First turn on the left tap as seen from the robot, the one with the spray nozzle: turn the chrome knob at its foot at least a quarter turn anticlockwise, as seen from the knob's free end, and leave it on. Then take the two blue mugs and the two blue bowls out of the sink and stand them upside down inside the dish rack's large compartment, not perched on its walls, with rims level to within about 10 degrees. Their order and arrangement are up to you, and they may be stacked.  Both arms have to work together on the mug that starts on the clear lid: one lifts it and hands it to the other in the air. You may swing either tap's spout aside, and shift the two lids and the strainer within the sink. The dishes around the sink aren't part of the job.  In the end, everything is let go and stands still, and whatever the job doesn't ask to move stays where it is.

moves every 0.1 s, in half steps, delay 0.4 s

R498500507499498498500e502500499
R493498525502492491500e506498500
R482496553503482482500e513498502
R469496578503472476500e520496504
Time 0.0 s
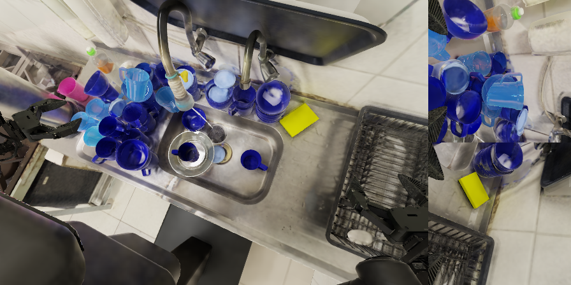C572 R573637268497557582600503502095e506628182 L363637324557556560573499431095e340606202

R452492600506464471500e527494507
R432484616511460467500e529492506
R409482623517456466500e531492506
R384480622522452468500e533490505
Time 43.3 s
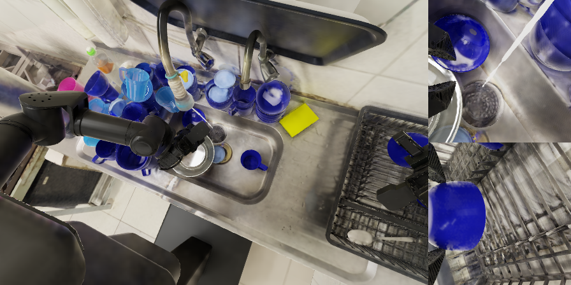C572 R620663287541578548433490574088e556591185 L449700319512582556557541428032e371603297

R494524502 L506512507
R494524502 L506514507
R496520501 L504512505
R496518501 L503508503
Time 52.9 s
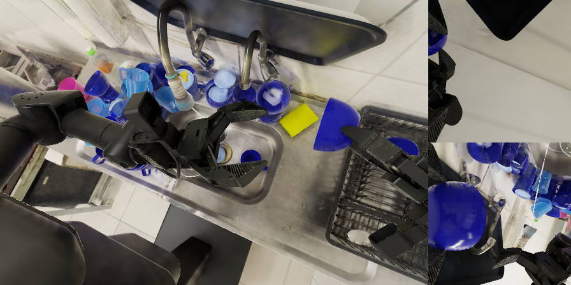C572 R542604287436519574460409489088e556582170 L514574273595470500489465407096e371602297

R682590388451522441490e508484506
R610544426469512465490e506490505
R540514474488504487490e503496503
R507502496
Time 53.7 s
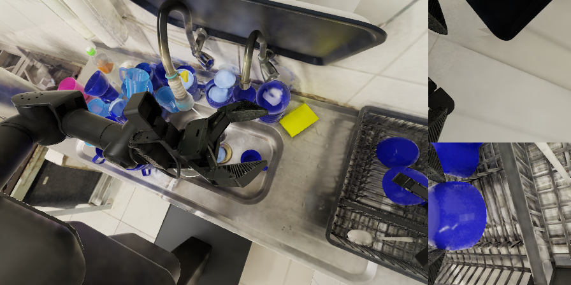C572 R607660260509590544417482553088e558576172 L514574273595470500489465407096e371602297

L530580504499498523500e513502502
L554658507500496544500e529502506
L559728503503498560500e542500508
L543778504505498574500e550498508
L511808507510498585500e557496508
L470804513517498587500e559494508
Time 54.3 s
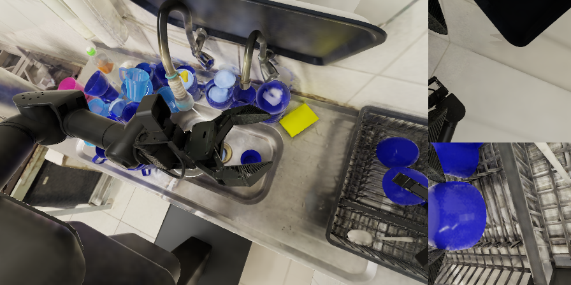C572 R607660260509590543417483553088e558576172 L518586274598482501494463407096e372602298

L435782526521500584500e556492506
L410740533520502575500e552490506
L402688543521502565500e545490505
L416632539519502549500e536492502
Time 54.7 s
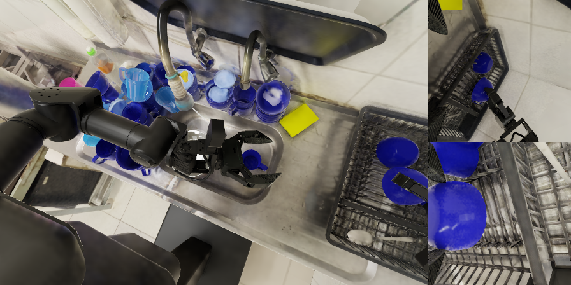C572 R607660260509590543417483553088e558576172 L524635275596528503512468406096e381602299

L448574528512500528500e523494501
L481528512505500511500e511498501
L497506503
hold
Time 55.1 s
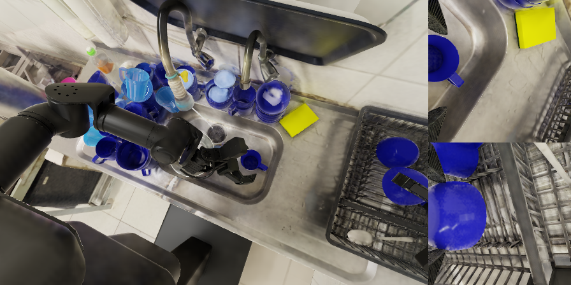C572 R607660260509590543417483553088e558576172 L507686281567574510523492403096e391600300

hold
hold
R498510499499500496490 L506508498
R496520499498502492490 L508516498
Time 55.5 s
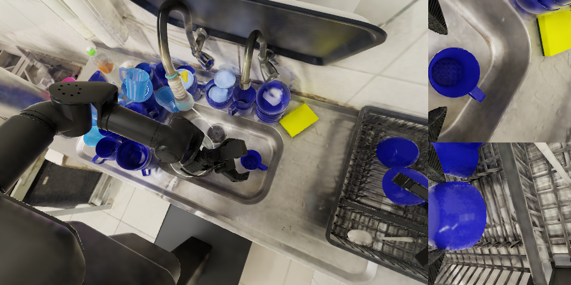C572 R607660260509590543417483553088e558576172 L500695285557581514523500403096e393599301

R494526500498502492490 L509520495
R494526500498502492490 L507522496
R496526499498502492490 L508520498
R494528500498502492490 L510520499
R496528499496502493490 L510520499
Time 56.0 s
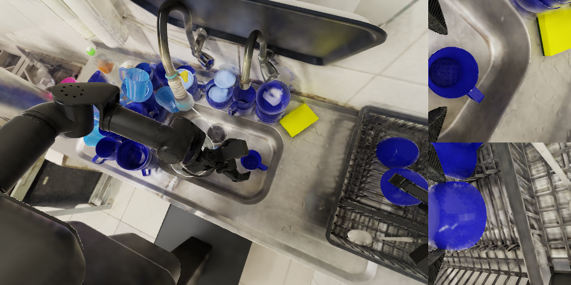C572 R607662259513590542417487554088e558578171 L502696285557581514524500403096e395600300

R494528500496500493490 L510518499
R497524503 L510518499
R497526503 L513518500
R497522503 L510516499
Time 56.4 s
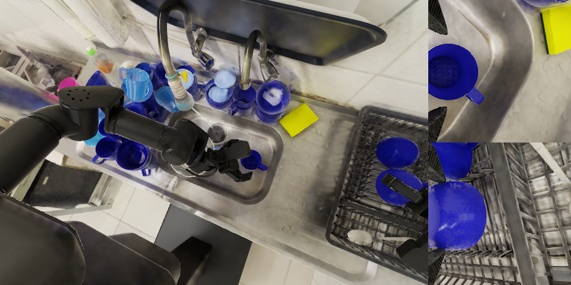C572 R606667259519590539417493555088e556581171 L504700285557581514524500403096e397602298

R498518501 L506514498e502516487
R501508502502502501514 L503508497500502500483e497514488
R501504502502502501508 L501504496498500501483
R501500502502500499506 L500502500500500500485
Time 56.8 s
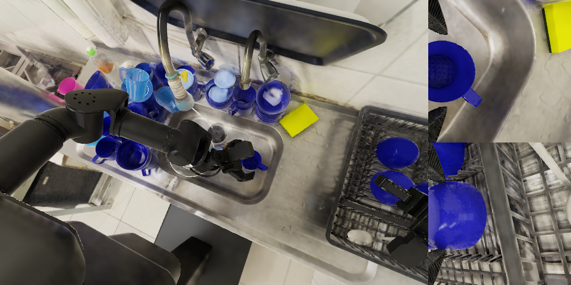C572 R606672259521590538417496555088e555584171 L506703286557581514524500403096e400603296

L498502501500500500492
hold
hold
hold
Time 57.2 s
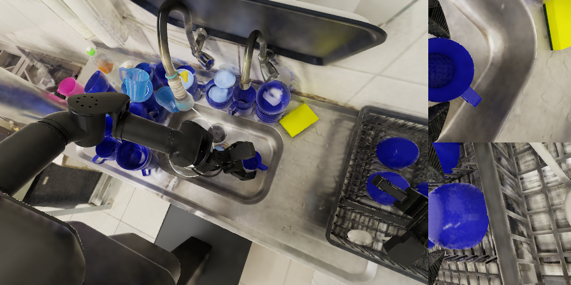C572 R606673259521590538417496556092e555584171 L507704285557581513523500403083e400605295

hold
R500490500 L498488499500500500486
R500478500 L498474499500500500486
R502458499 L503444503500500500487
R504444499 L508422506
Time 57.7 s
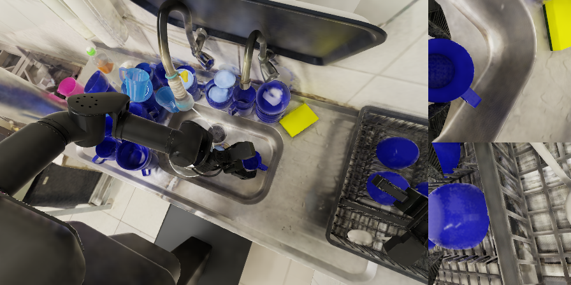C572 R606673259521590539417496555094e555584171 L507704285558581513523500403081e400605295

R486438515509496510500 L510408497494494485490
R463442530519492523500 L509404487486488473490
R455444532521492527500 L499410484481484472490
R458444527521492527500 L502410479479484473490
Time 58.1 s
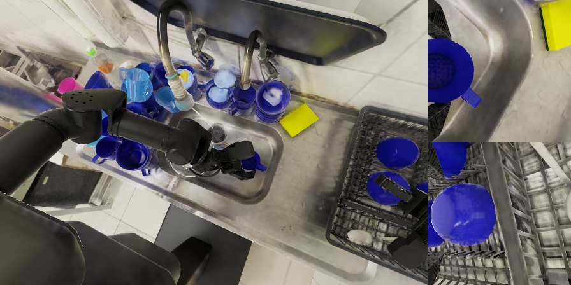C572 R605668259521590539417495556094e555583170 L505698285556582513523500403080e397603297

R456442528522492527500 L505408482479486471490
R455444526522492527500 L506410484479486471490
R453446524522492527500 L507412488479484471490
R452448522522492527500 L508412485479486471490
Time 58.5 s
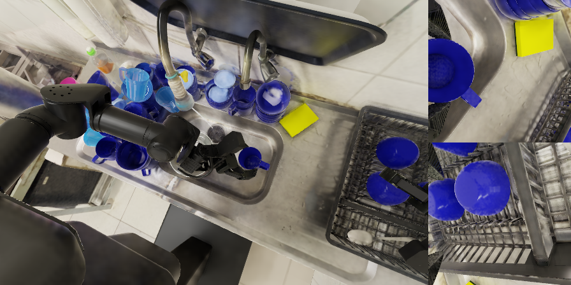C572 R599657265507587549416478550094e556580169 L506682283567574511529488405080e388601300

R450446523523492529500 L507414488479486473490
R450446521521492529500 L508412491479486473490
R452444520522492527500 L511412495479486471490
R450442521522492527500 L512414497479484471490
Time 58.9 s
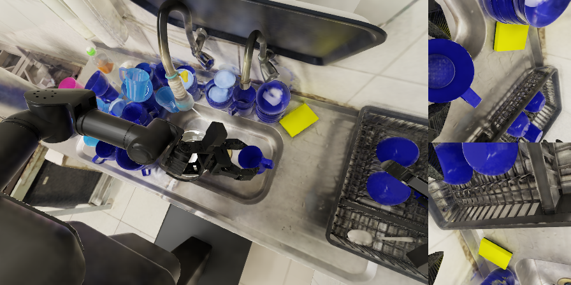C572 R587644272484574565421451537094e556579168 L508662280581558509535466413080e375602298

R447442518523492529500 L512416497479484473490
R449444517523492529500 L514416498479486473490
R446446516523492529500e498506499 L515416502481486470490
R444444514523490529500e498506499 L516416504481486470490
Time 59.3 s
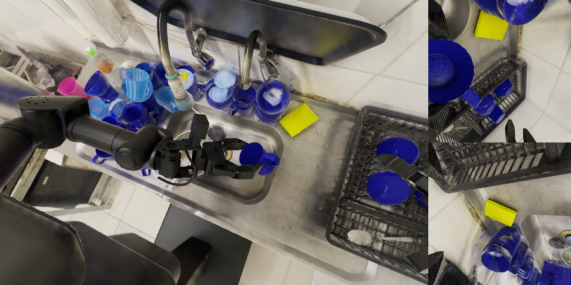C572 R576632276466557574431431522094e555580168 L510645279590542511535446423080e369605295

R442450509521490527500 L517416501479486471490
R443448511521490529500 L520414504479486471490
R440444509523490529500 L521414506479486471490
R440444509523490529500 L522414510481486470490
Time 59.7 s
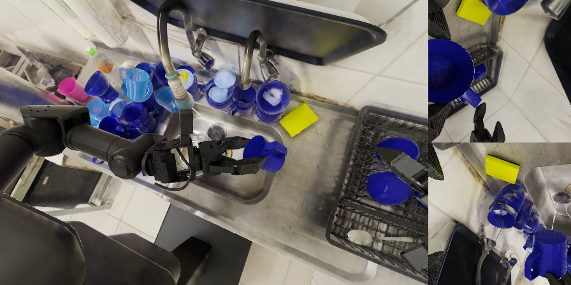C572 R565619280451534580447415504094e554582168 L512628280595526517530430435080e367609291

R437442506523490529500 L522414512480486468490
R437442506523490529500 L523418514479486471490
R438442504523490529500 L524420518479486471490
R438442502523490529500 L527420521479484471490
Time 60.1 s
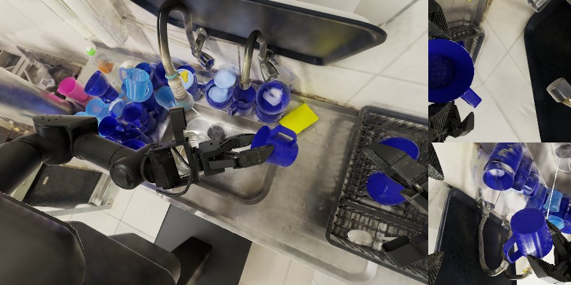C572 R555609282442514580463408488094e553585168 L515614281597511523522418447080e370613286

R448452501519492523500 L522436518485488477490
R461466501515494516500 L516452512489492483490
R480482502507496508500 L507474510493494492490
R492494500 L504490501
